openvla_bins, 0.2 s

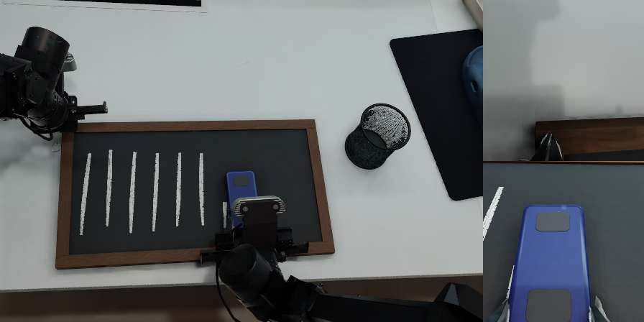R 8 103 876, -18 -52 83, 98 -5 18, 51. L -303 -63 902, -4 16 99, 100 -7 5, 0. Camera 869, 14 -38 -91

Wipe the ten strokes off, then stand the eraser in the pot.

118 139 122 129 128 129 34 128 128 128 128 128 128 0
